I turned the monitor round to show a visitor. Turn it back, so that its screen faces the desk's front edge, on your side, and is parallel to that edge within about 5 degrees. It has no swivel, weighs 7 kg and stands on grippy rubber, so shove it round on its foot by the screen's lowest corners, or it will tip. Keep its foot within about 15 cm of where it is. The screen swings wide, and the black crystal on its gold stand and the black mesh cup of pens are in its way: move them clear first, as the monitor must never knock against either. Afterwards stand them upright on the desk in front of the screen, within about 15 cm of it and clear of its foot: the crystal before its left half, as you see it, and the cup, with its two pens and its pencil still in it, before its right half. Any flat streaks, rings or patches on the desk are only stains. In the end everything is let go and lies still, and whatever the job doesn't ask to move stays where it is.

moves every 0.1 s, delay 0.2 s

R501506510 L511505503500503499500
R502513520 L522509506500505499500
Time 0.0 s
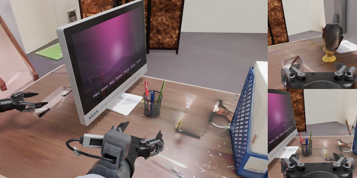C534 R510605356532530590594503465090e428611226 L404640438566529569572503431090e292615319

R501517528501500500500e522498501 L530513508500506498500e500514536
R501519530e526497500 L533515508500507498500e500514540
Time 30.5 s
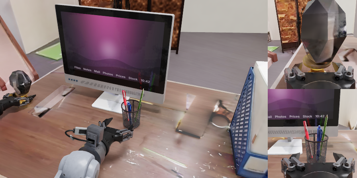C534 R492641402535526590593500464089e447623246 L369656471531524592595500468060e276580400

R502496500 L500500500500500500460
R501497500 L500499500500500499460
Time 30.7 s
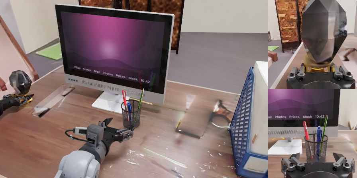C534 R492641402535525590593500463089e447623246 L369656471531524592595500468044e276580400

L500499500500500500460
L501500500500500500460
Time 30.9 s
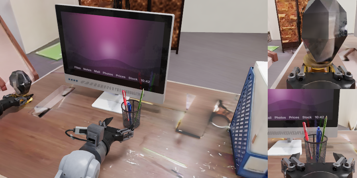C534 R493640402535525590593500463089e447623246 L369656471531524592595500468044e276580400

hold
hold
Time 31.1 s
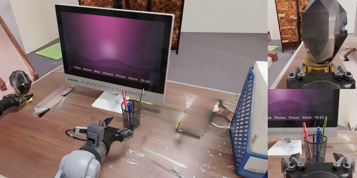C534 R493640402535525590593500463089e448623246 L369656471531524592595500468044e275580400

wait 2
L504489499
L508478498500502500490
L523478497501506499490
L536481498502508498490
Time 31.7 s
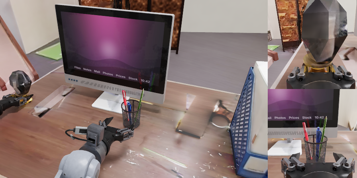C534 R493640402535525590593500463089e448623246 L369655469531527591595501467044e275579401

L535485498502507497490
L535486497502507497490e503512496
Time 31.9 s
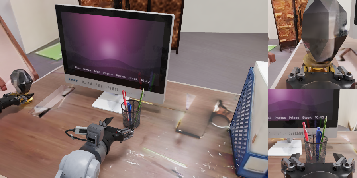C534 R493640402535525590593500463089e448623246 L375654468536527589593502462044e276579401

L537489497502508498490e504515496
L537489497502508497490
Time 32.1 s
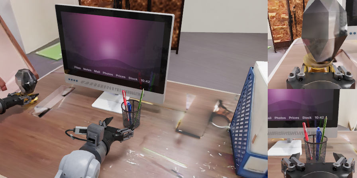C534 R493640402535525590593500463089e448623246 L382653467540527587591501458044e276581400

L535489499502508498490
L538487500503508498490
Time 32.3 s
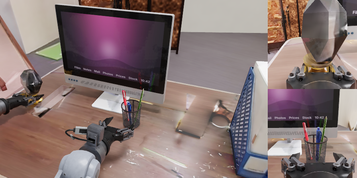C534 R493640402535525590593500463089e448623246 L389653465546527585588500453044e277584400

L537488499503507498490
L536489497502508498490
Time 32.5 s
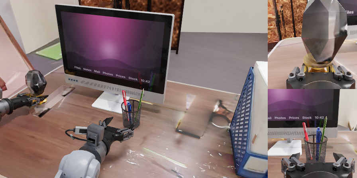C534 R493640402535525590593500463089e448623246 L396653464550527582585501447044e279587400

L538489497502509498490
L536488499502507497490
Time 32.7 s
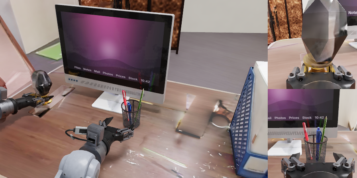C534 R493640402535525590593500463089e448623246 L403653462555527579582501443044e281589401

L536488498502507497490e511516499
L538488497502508498490
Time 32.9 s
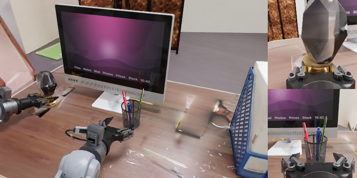C534 R493640402535525590593500463089e448623246 L409653461559527576579500438044e283592401

L536486499502507498490
L536485500503507497490
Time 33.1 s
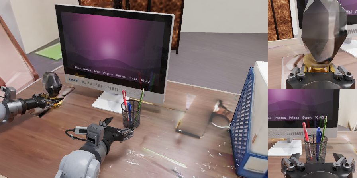C534 R492640402535525590593500463089e448623246 L417654459564528572575500434044e286595401

L536486499503508497490
L532489498502507498490
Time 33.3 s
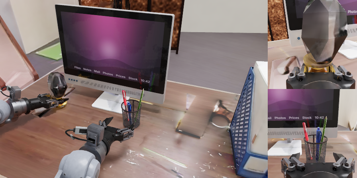C534 R493640402535525590593500463089e448623246 L423653458567527569572500430044e288597401

L520488502502504498490
L517490502502503497490
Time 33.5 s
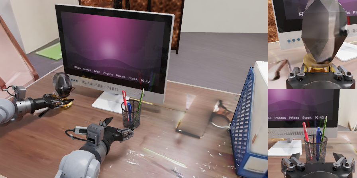C534 R493640402535525590593500463089e448623246 L429653457571527565568500426044e291599402

L516494502502503497490e508510498
L516495501502503498490e508510497
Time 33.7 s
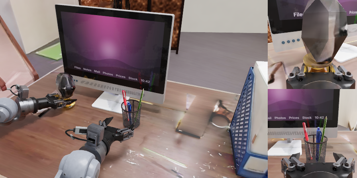C534 R493640402535525590593500463089e448623246 L431654457572527564566500425044e292601402

L512494503
L509492504502501497490
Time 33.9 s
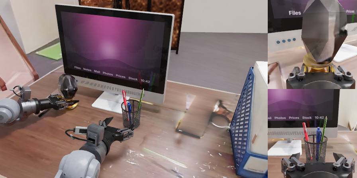C534 R493640402535525590593500463089e448623246 L434655456574527562564500423044e294602402

L508492503501501497490
L505493504502500497490
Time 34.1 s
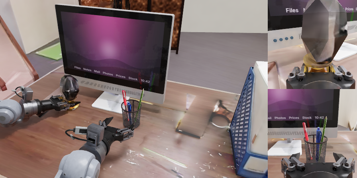C534 R493640402535525590593500463089e448623246 L436656455574527561564500423044e294603401

L504496503
L503498502
